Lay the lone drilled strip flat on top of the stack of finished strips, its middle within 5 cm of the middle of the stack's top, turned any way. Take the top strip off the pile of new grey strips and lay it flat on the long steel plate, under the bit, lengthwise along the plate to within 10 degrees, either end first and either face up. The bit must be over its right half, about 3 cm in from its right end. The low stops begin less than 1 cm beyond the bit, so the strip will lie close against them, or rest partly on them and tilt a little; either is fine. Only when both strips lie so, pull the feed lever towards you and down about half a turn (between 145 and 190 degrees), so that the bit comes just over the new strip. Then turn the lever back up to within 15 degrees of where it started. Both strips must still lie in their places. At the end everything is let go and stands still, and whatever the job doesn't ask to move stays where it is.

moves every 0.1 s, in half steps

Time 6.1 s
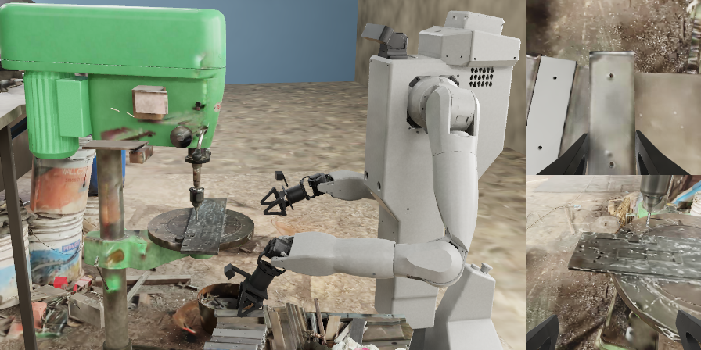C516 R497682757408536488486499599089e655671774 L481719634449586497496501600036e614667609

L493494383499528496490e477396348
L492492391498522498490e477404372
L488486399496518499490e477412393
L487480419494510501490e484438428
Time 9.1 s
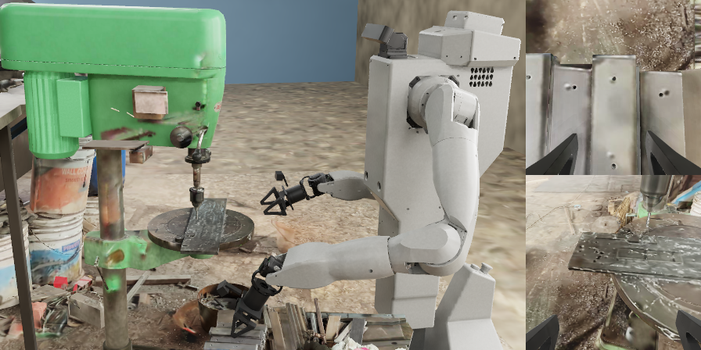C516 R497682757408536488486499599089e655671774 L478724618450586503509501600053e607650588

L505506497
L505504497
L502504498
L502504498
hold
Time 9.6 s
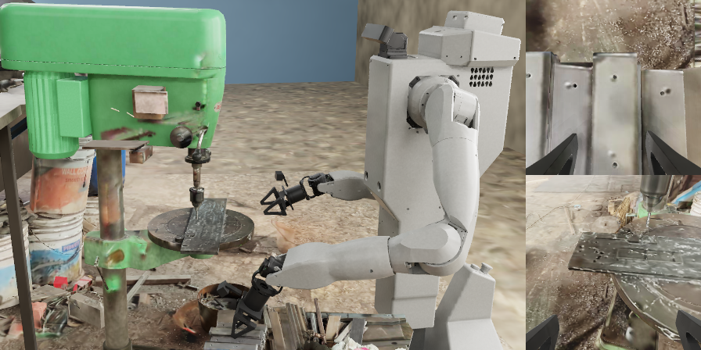C516 R497682757408536488486499599089e655671774 L478724618450587503509501600053e607650587

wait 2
L502484500
L506468501
L515444505500504502500
L522426504500508502500e516452450
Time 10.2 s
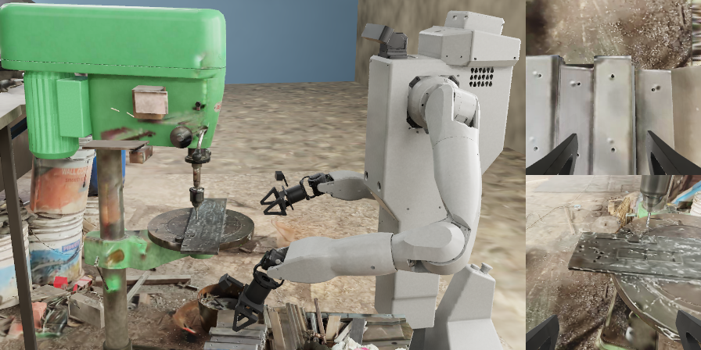C516 R497682757408536488486499599089e655671774 L480717619450587504511501599053e609647584

L548444504502524502500e528426428
L563460496501538504500
L575474488501548508500
L591488491503554507500
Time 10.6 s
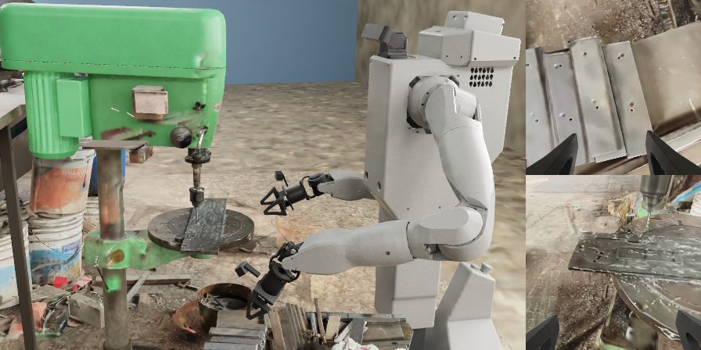C516 R497682757408536488486499599089e655671774 L493711621451585520536499593053e616633572

L598494496503558507500e552412442
L598492496503558507500
L592490495503556507500
L590490497505556507500
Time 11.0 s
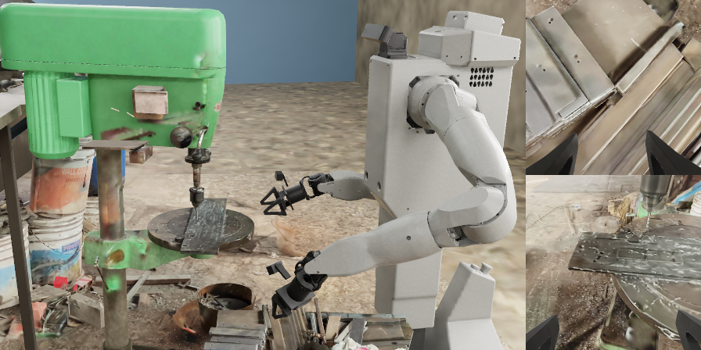C516 R497682757408536488486499599089e655671774 L512711622461582542571498570053e625619563

L591492501505556507500
L593494503505556507500
L593496503505556507500
L594496506505556507500
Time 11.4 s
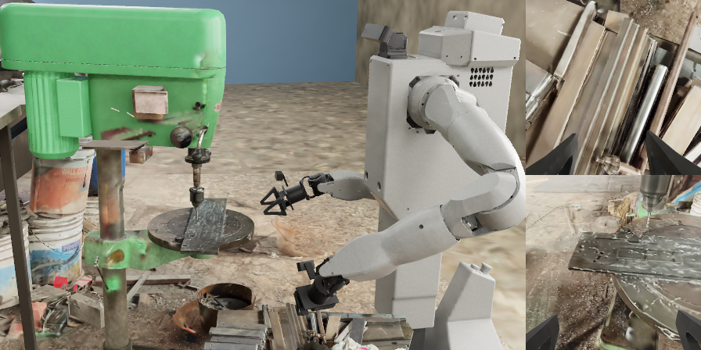C516 R497682757408536488486499599089e655671774 L530710623477579557593501537053e630610559

L594498506505556505500
L596498508507556505500
L592502509507552505500
L588504508506550503500
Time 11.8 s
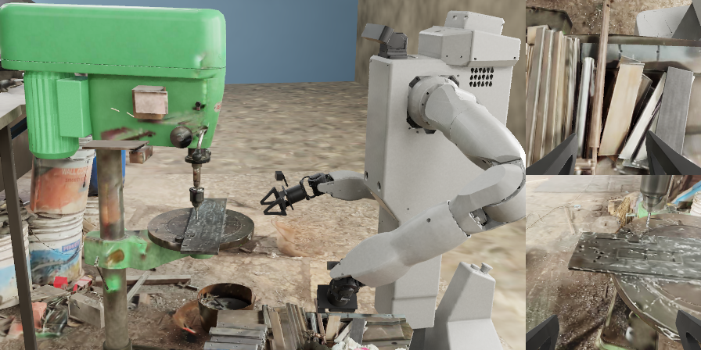C516 R497682757408536488486499599089e655671774 L548710624498576565600504499053e633606558

L579520511504542503500
L570532516504534503500
L556552519504520501500
L541562521502508498500e508542513
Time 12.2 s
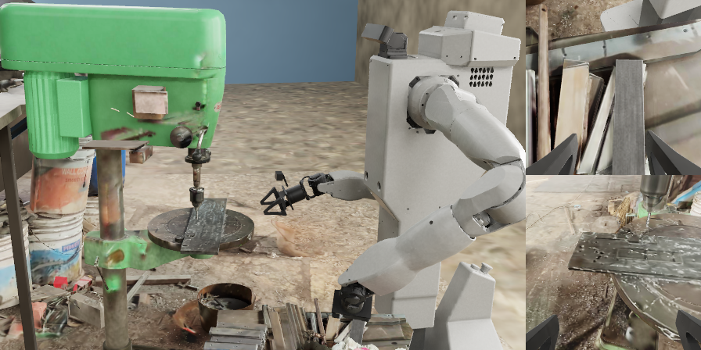C516 R497682757408536488486499599089e655671774 L561716625510575565598505480053e634607558

L525554520e506542515
L523544520
L518528513
L505510507
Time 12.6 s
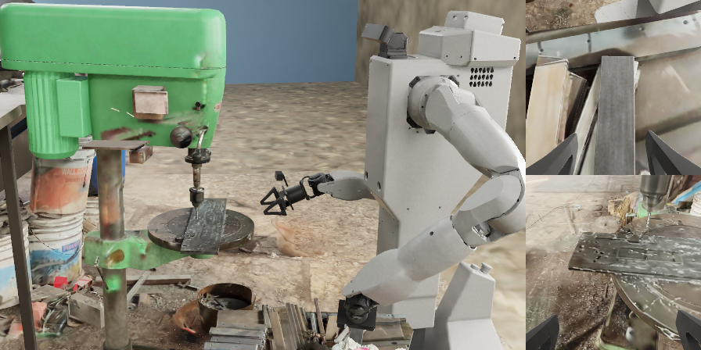C516 R497682757408536488486499599089e655671774 L564723627511575565598504480053e635612560

L499500504
hold
L499500504
L499500506
L499500504
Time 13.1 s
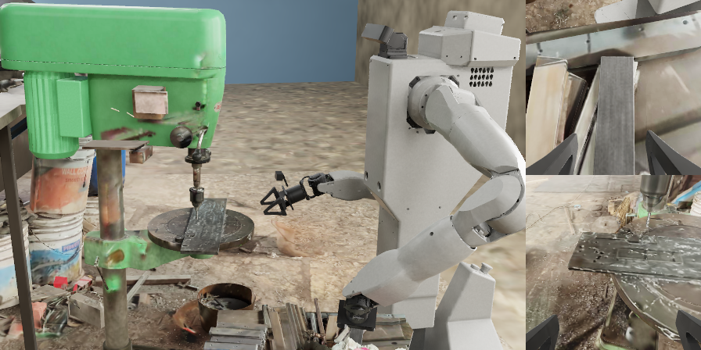C516 R497682757408536488486499599089e655671774 L564724627511575566598504480053e635612560

hold
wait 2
L504512501500504500500
L507524497500506500500
L504530499
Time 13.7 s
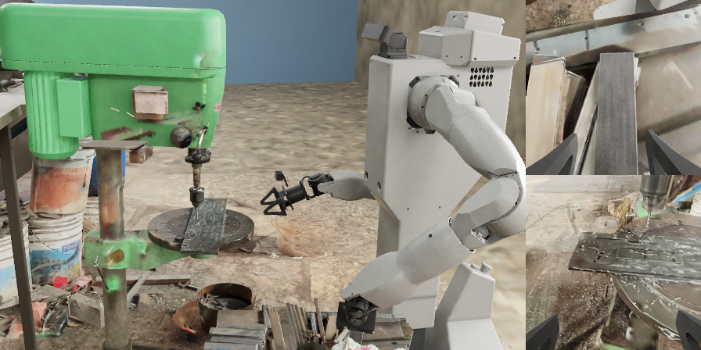C516 R497682757408536488486499599089e655671774 L564726627511575565597505477053e634614561

L504528501
L504526501
L504524501
L504516501
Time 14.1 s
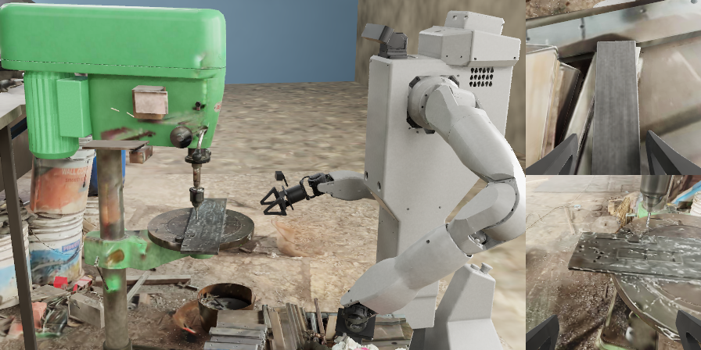C516 R497682757408536488486499599089e655671774 L564730627512575565597505477053e634617562

L504506501
L504502501500500500467
L504502501500500500467
L504502501500500500478
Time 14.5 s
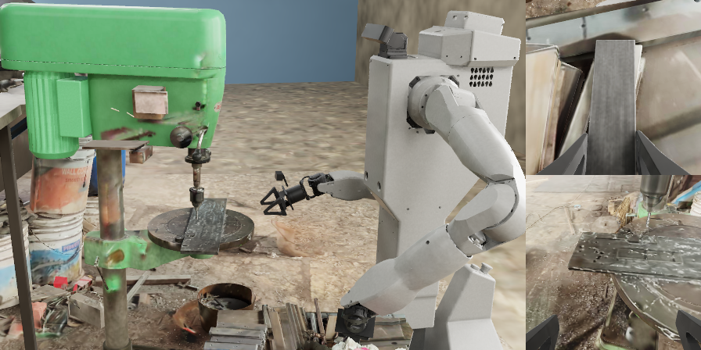C516 R497682757408536488486499599089e655671774 L563730627511575566597506477037e634617562

L506502499500500498484
L506502499500500498484
L506502499500500498484
L504502499
L504502499
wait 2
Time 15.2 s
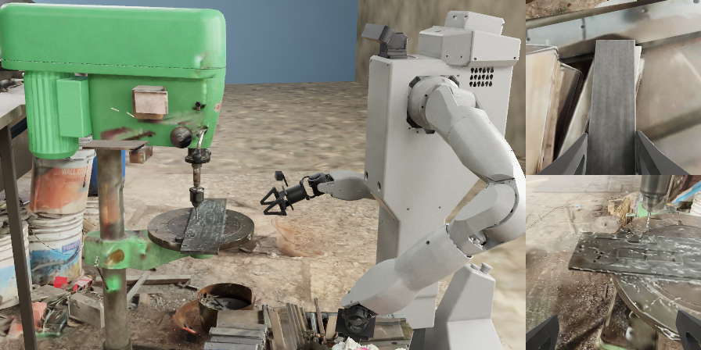C516 R497682757408536488486499599089e655671774 L564730627511574566597506477037e634617562

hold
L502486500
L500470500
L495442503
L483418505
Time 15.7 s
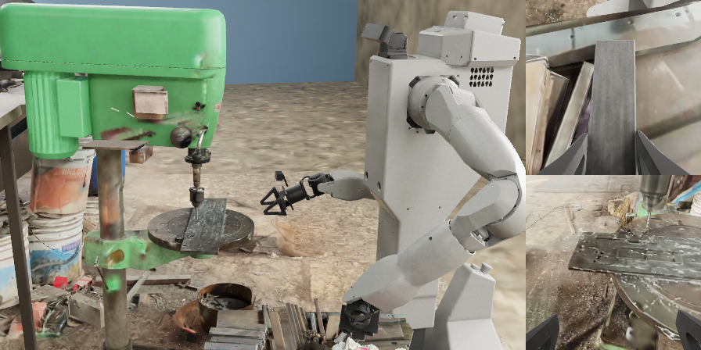C516 R497682757408536488486499599089e655671774 L567726628515574565597502476031e634614561

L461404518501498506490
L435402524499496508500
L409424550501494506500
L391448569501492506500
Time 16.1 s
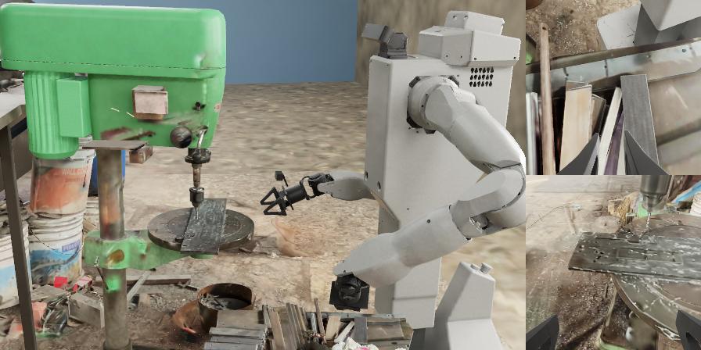C516 R497682757408536488486499599089e655671774 L557711633512575564598502479019e634609559

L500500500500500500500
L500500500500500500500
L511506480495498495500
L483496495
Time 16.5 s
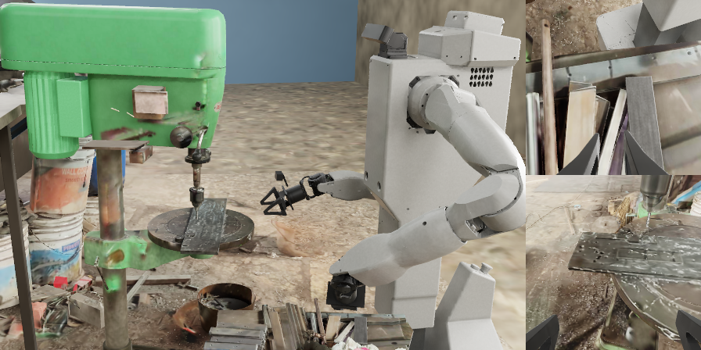C516 R497682757408536488486499599089e655671774 L558713633514576564598499479019e632611560

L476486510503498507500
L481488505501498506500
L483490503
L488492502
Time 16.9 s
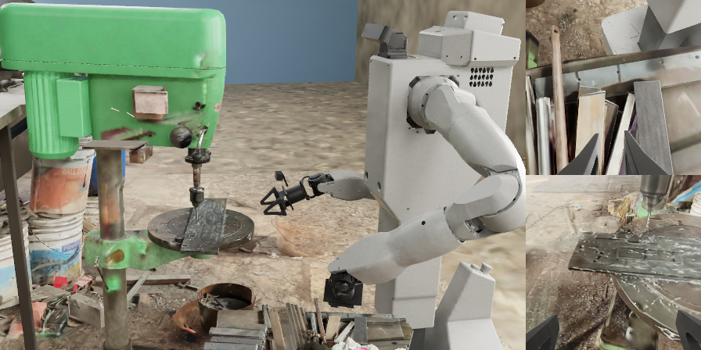C516 R497682757408536488486499599089e655671774 L556711635512576564598501480019e632612560

L492496501
L496498499
hold
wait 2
L511508496500500500506
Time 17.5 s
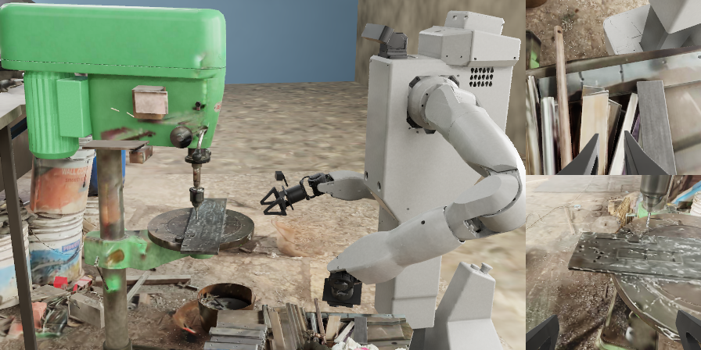C516 R497682757408536488486499599089e655671774 L555711635511576564598502480020e632611560

L524518492502498500506
L545534483502496500515
L565548472502496500512
L572560469500496498515
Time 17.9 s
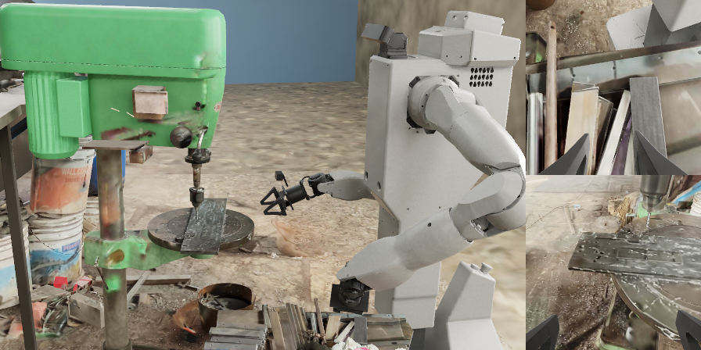C516 R497682757408536488486499599089e655671774 L561716632507574567598506483036e635610559

L563560472500496498509
L537548484500498498506
L519538493
L509524497
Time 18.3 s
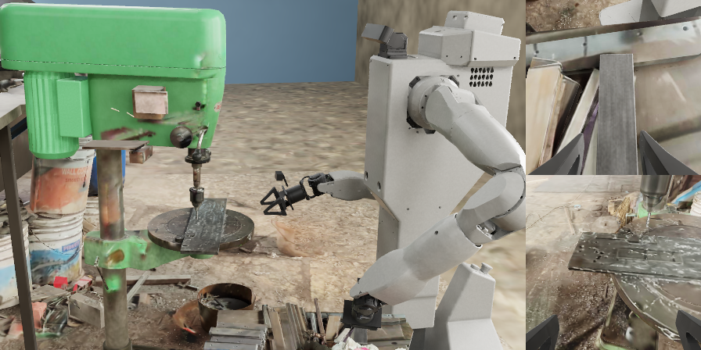C516 R497682757408536488486499599089e655671774 L567724629506575566599505485043e637610560

L505510505
L504504501
L504504499
L504504499
L504504499
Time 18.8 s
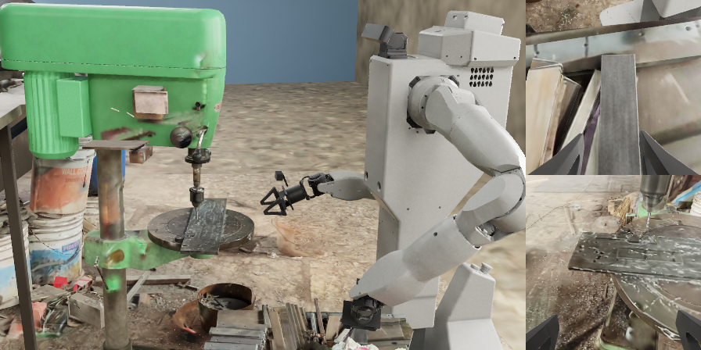C516 R497682757408536488486499599089e655671774 L567725629506574567599505485043e637611560

L504504501
L504502501
L504502501
hold
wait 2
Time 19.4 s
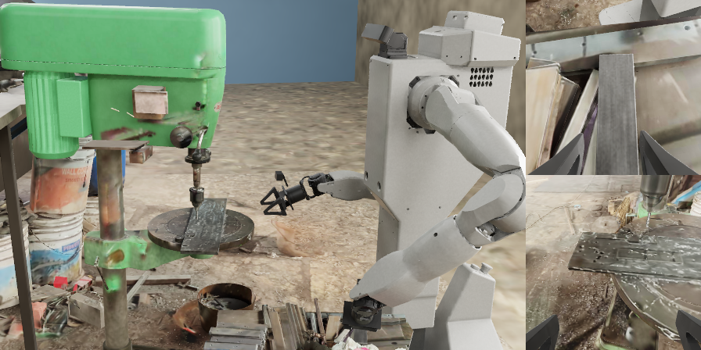C516 R497682757408536488486499599089e655671774 L567725629507574567599505484043e637611560

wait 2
L504512499
L509522495500500502500
L508528499
L506524503
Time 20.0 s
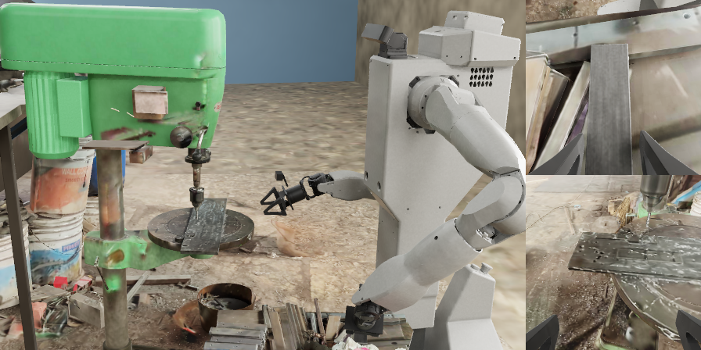C516 R497682757408536488486499599089e655671774 L568729628506575566599506484043e637613561

L497514504
L495504503
hold
hold
L496500501500500500494
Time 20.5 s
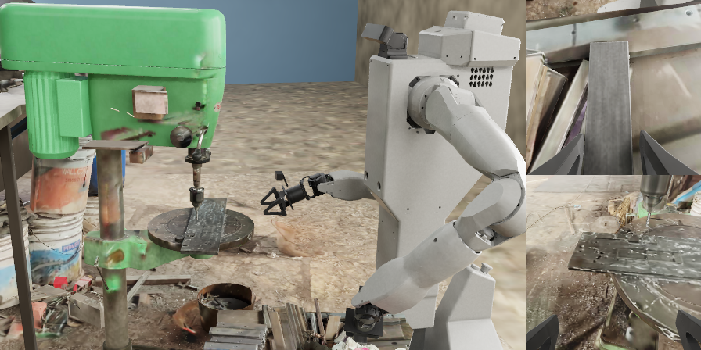C516 R497682757408536488486499599089e655671774 L568730629506574567599506484043e637614561

L496500501500500500494
L496500501500500500478
L500500502500500500482
L500500500500500500484
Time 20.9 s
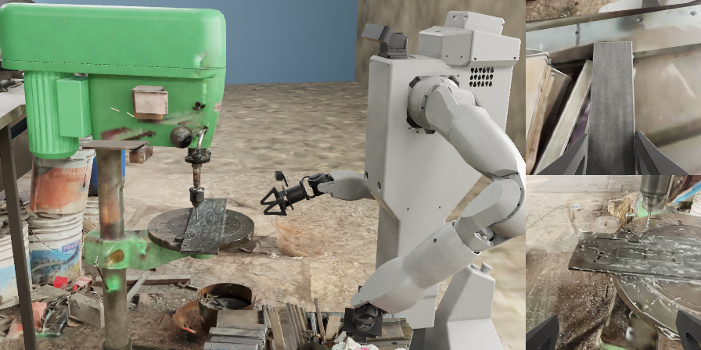C516 R497682757408536488486499599089e655671774 L568730629506574567599506484036e636614561

L500500500500500500484
L500500500500500500484
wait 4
L500490500
L500478502
L498472500
L498468500
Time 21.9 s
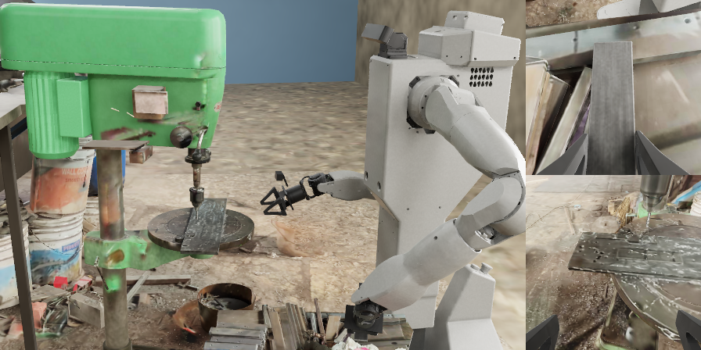C516 R497682757408536488486499599089e655671774 L569728630507575566599505484036e637613561

L497478495
L496486497
L494492499
L494492499
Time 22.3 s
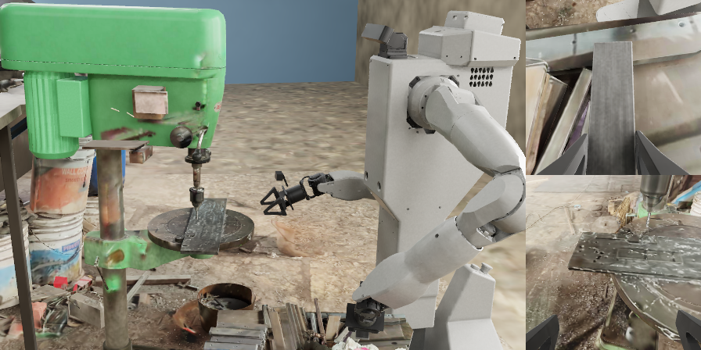C516 R497682757408536488486499599089e655671774 L569727629507575566599505484036e637611560

L494492499
L494494499
L496496499
hold
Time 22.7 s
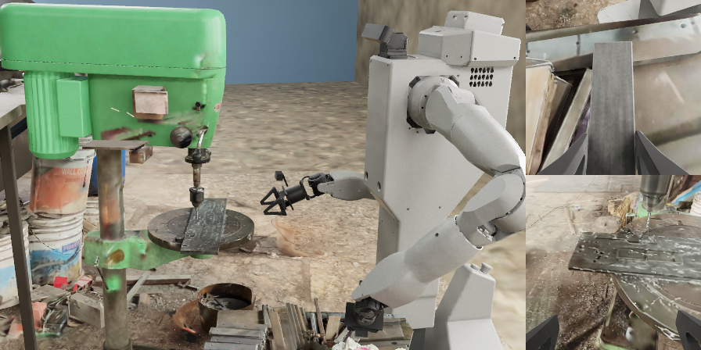C516 R497682757408536488486499599089e655671774 L568726629507574566599506484036e637611560

hold
hold
L498484502
L498470502
L493446503
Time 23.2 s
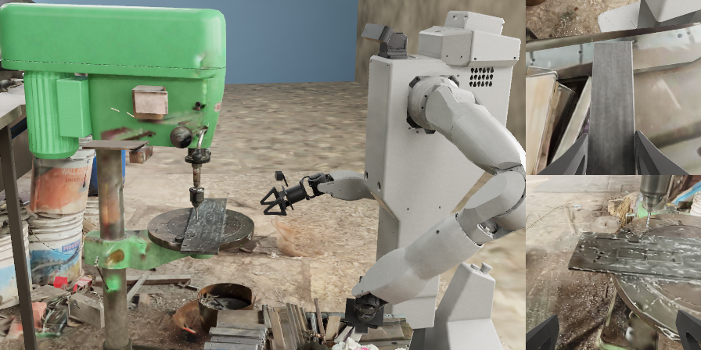C516 R497682757408536488486499599089e655671774 L568722630507574567599506484036e637609559

L490430500
L465426518
L442430533498496502490
L409454558499494504490
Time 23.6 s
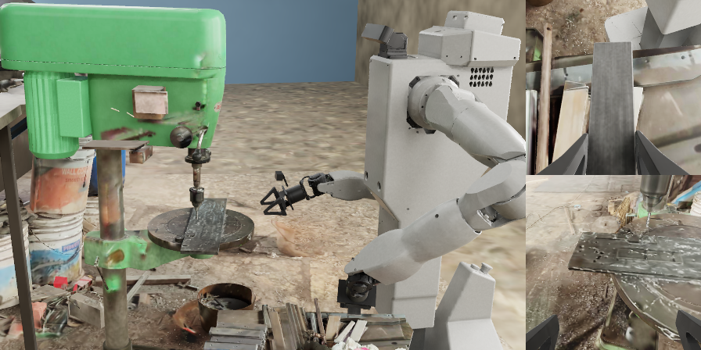C516 R497682757408536488486499599089e655671774 L561709633506575566599505486036e636605558

L397472580502496502490
L388490589502496502490
L385490592504494503490
L387488585504494503490
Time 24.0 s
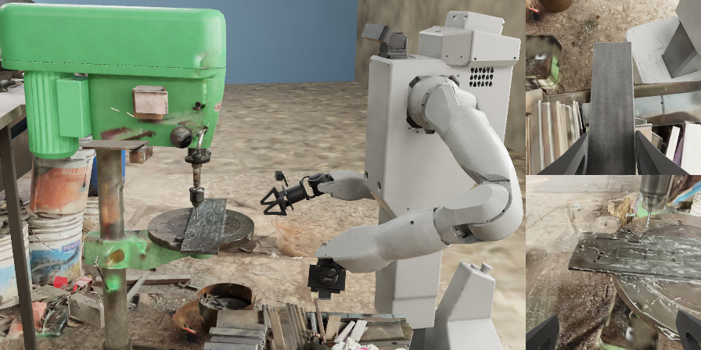C516 R497682757408536488486499599089e655671774 L541706648503575566599506489036e626620563

L426492553e460566534
L424492554502496502490e457564538
L419498562
L439504553
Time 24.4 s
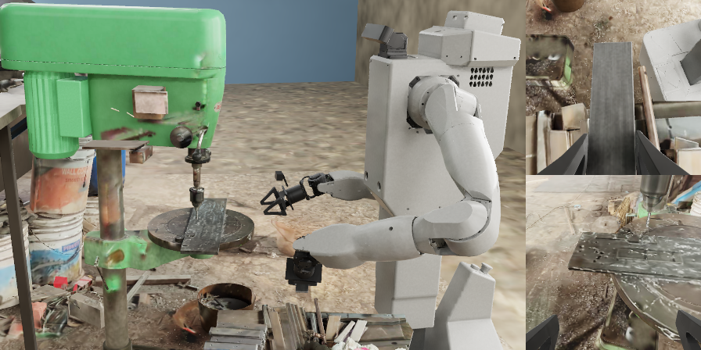C516 R497682757408536488486499599089e655671774 L526705658501575566599506492036e616631570

L424488568503496505490
L414490565
L430496543
L423488562502496502490
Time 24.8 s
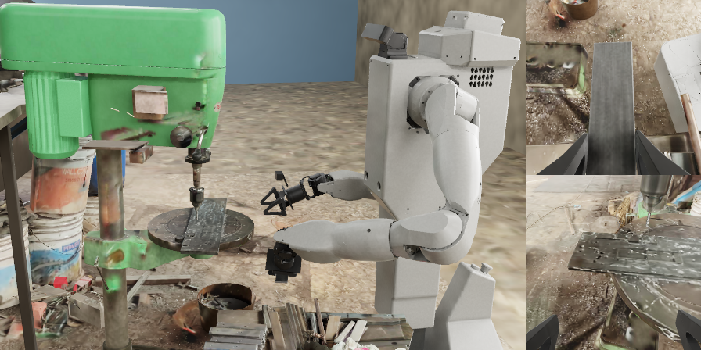C516 R497682757408536488486499599089e655671774 L512703668498574567599508494036e605640579

L416490569
L431496549
L422486564501496504490e440536559
L411488570e431536572
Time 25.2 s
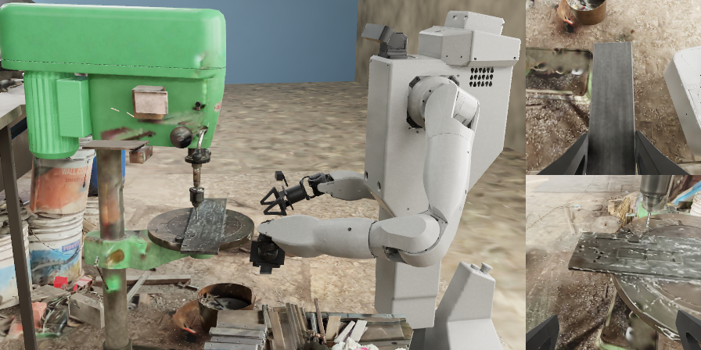C516 R497682757408536488486499599089e655671774 L499702678496575566600508496036e594645588

L388496577500492500490
L381482596504494503490
L419480570
L422486564500498502490
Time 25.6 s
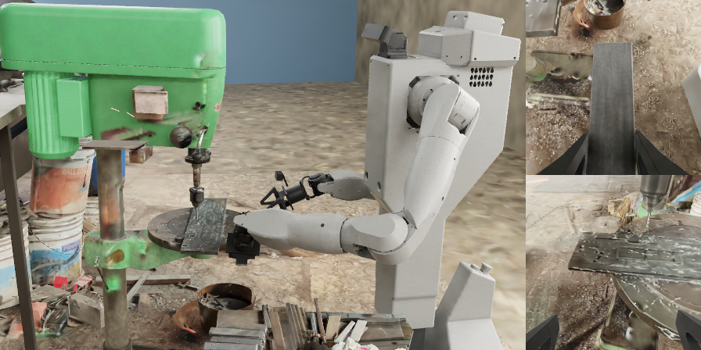C516 R497682757408536488486499599089e655671774 L481699691493574567600510499036e578650603

L416494567498496500490
L396496576498494500490
L404484602502498502490
L411482607504498503490
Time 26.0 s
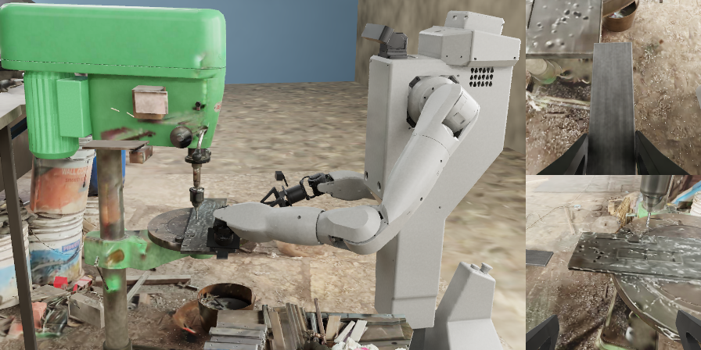C516 R497682757408536488486499599089e655671774 L463699704492575566600509503036e564649618

L422494601
L433502598
L441504598
L445502600
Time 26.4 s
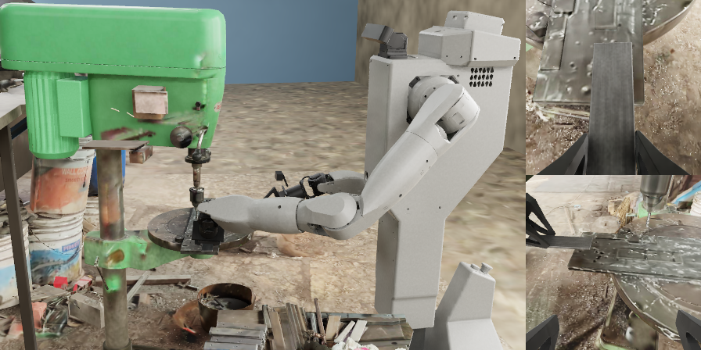C516 R497682757408536488486499599089e655671774 L450701720491574566600509504036e553646636

L454500592
L460498581e466482594
L472496558e476484571
L481500543
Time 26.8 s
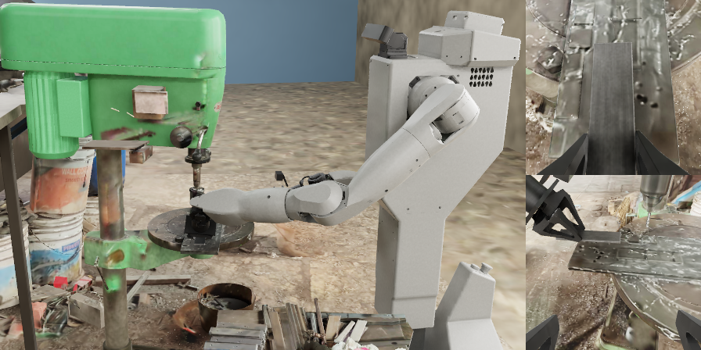C516 R497682757408536488486499599089e655671774 L444701733491574567599510503036e547643652

L494500525
L494500509
hold
hold
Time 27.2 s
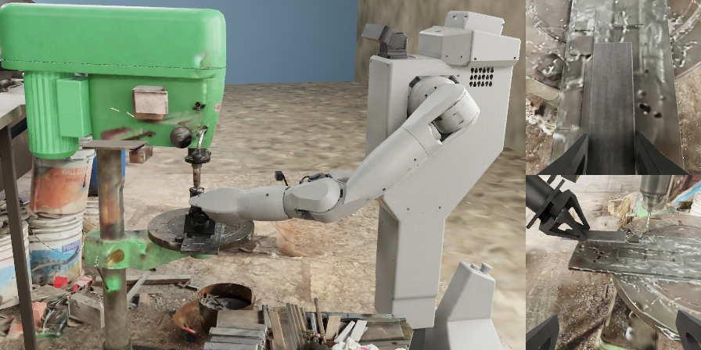C516 R497682757408536488486499599089e655671774 L443701735491574567600509503036e546642654

hold
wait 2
L500504514
L499510528498500502490
L499514553
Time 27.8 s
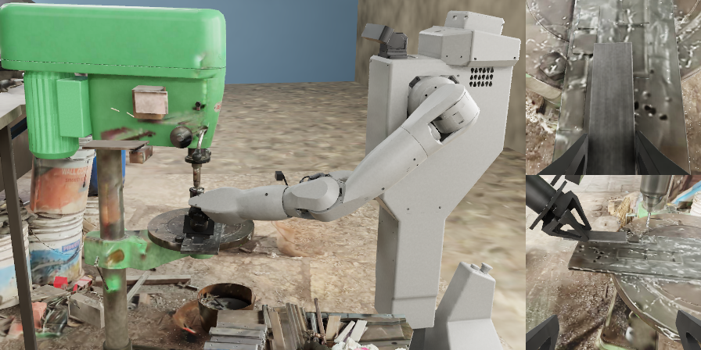C516 R497682757408536488486499599089e655671774 L442703736490575566599510504036e545641657

L499516569
L500518573502502502490
L500516571
L500518551
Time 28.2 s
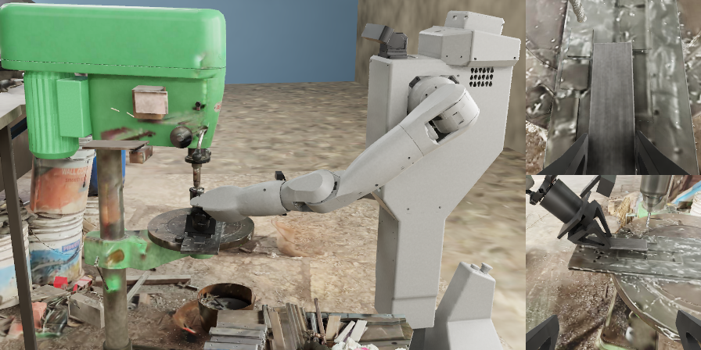C516 R497682757408536488486499599089e655671774 L442707748490574566599511503036e544639668

L497520532
L491514515
L488510508
L487506506
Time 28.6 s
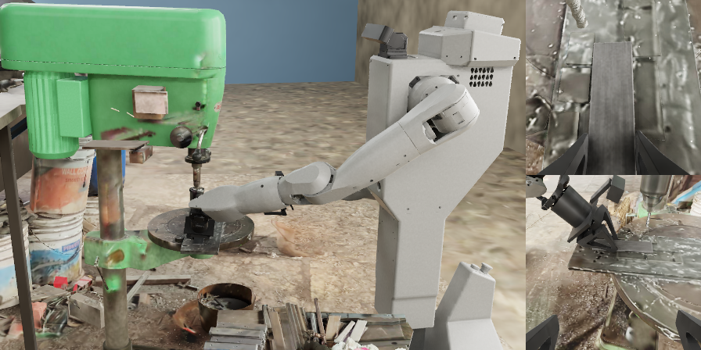C516 R497682757408536488486499599089e655671774 L440709751490574567599511503036e542636676

L489504504
L491504503e494488511
L494504501
L490500496
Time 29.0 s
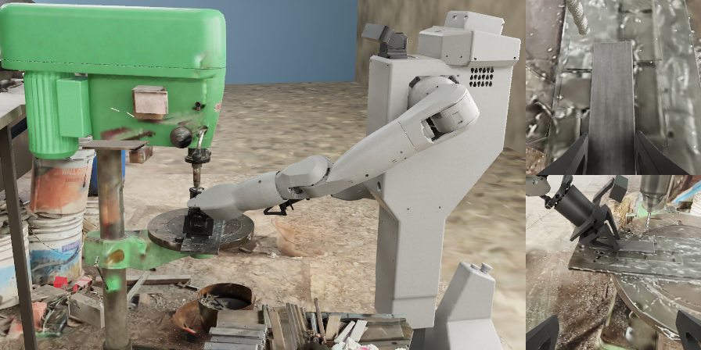C516 R497682757408536488486499599089e655671774 L440709752491574567599510502036e540632679

L492502497
L492504497
L494504497
L494504497e503508494
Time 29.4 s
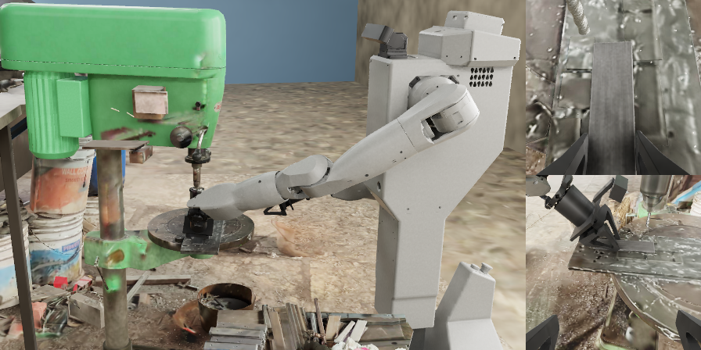C516 R497682757408536488486499599089e655671774 L440709752492574567599510501036e540632680

L494504497
L494504499
L494504497
L494504497e503508492
L494504497
L494500499e505508495
L492502497e505510495
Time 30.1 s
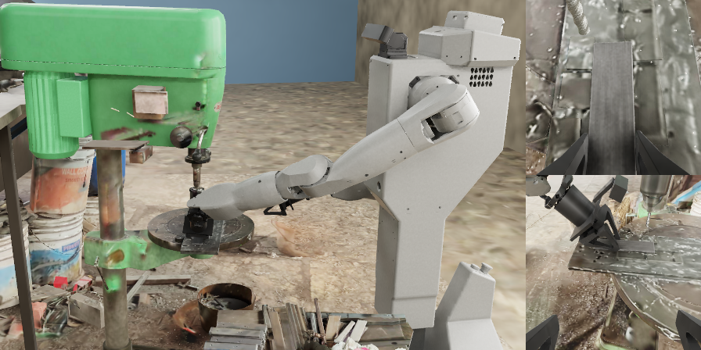C516 R497682757408536488486499599089e655671774 L440709752491574567599510501036e540632680

L494502497
L494502497e503508492
L494502497
L494502499
L500506502
L506506503e508520477
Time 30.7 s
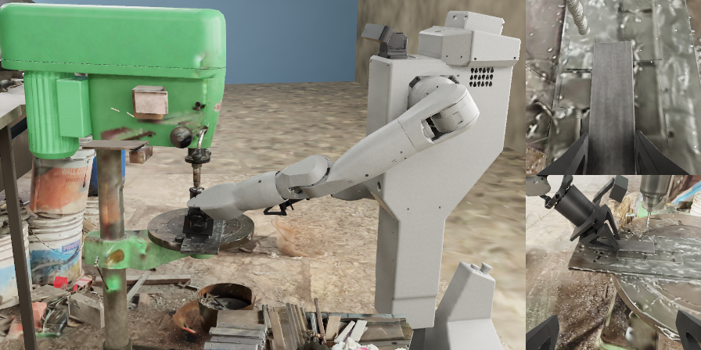C516 R497682757408536488486499599089e655671774 L440709752491574566599511501036e541632679

L504506501e508518477
L502504500
L500506498500498500514
L502504500500498500513
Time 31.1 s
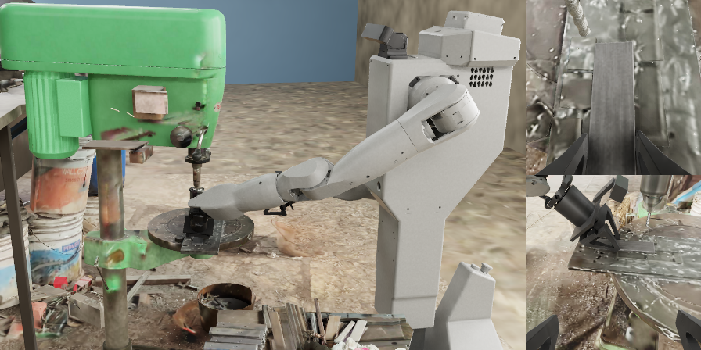C516 R497682757408536488486499599089e655671774 L439709752489574566599512503042e541633677

L502504500500498500511
L512506502
L510506500
L508504499
